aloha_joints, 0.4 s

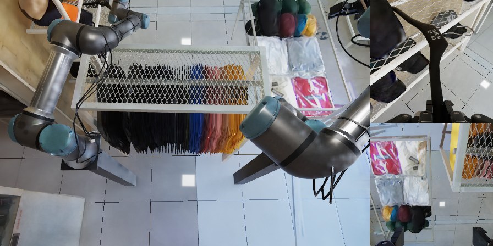R joints 44 -126 111 -95 -71 -41, 373 -551 692, 47 -1 -88, 2 100 0, 87. L joints 71 -13 44 -142 -62 -238, 962 428 151, 45 34 -83, 68 -73 7, 18. Camera -259 17 1338, 35 -1 -94, -2 -100 0
[1.246, -0.220, 0.765, -2.480, -1.089, -4.152, 0.20, 0.766, -2.199, 1.931, -1.657, -1.236, -0.721, 1.00]

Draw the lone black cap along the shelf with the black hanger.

[1.196, -0.357, 1.024, -2.522, -1.050, -4.329, 0.00, 0.766, -2.199, 1.931, -1.657, -1.236, -0.721, 1.00]
